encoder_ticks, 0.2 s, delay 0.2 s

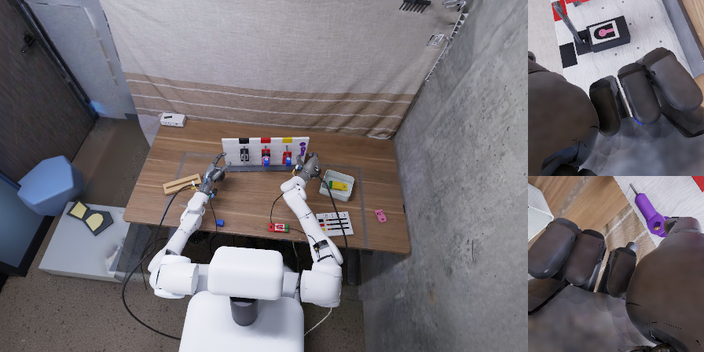R joints -32 -16 -31 -103 13 -63 -52, 707 -210 207, 85 28 -45, -24 96 14, 43, tips -24 -138 238, -22 -186 238, -4 -138 138, 19 -142 130, 32 -145 124. L joints 47 29 23 -74 -37 -18 -1, 662 175 180, 44 -88 18, 83 33 -45, 94, tips -62 117 230, -64 226 227, -18 138 131, 4 142 127, 23 145 123. Camera -184 -41 1394, 54 2 -84, 7 -100 2
1684,1860,1693,874,2196,1335,1462,43,-24,-138,238,-22,-186,238,-4,-138,138,19,-142,130,32,-145,124,2587,2373,2312,1203,1628,1846,2041,94,-62,117,230,-64,226,227,-18,138,131,4,142,127,23,145,123

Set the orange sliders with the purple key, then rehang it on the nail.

1777,1989,1674,1018,2109,1215,1388,42,-24,-138,238,-22,-186,238,-4,-138,138,19,-142,130,32,-145,124,2587,2373,2312,1203,1628,1846,2041,94,-62,117,230,-64,226,227,-18,138,131,4,142,127,23,145,123
